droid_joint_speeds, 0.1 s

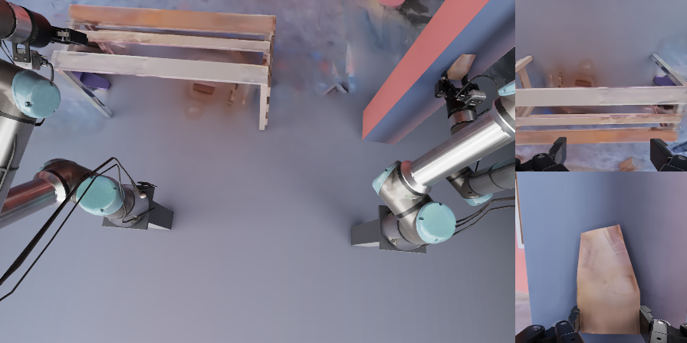R joints 39 -61 150 -255 -42 -190, 514 -610 625, 99 -5 -16, -5 -100 0, 62. L joints 72 -127 111 -102 -82 -14, 369 557 847, 49 -1 -87, 3 100 0, 87. Camera -143 19 1517, 28 2 -96, 8 -100 1

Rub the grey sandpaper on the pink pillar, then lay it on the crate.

[0.24, 0.03, 0.29, -0.37, -0.24, 0.08, 0.50, 0.00, 0.00, 0.00, 0.00, 0.00, 0.00, 0.00]
